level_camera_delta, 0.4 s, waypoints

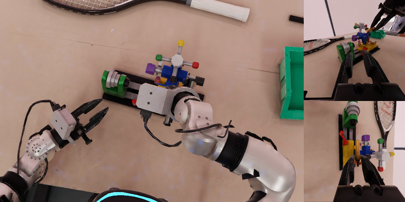R 37 805 250, -26 82 51, 23 -46 86, 15. L -117 843 230, 79 -3 61, 61 -1 -79, 23. Camera 936, 0 96 28, 100 0 0

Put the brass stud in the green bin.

R562481480497503479485 L500500500500500500501
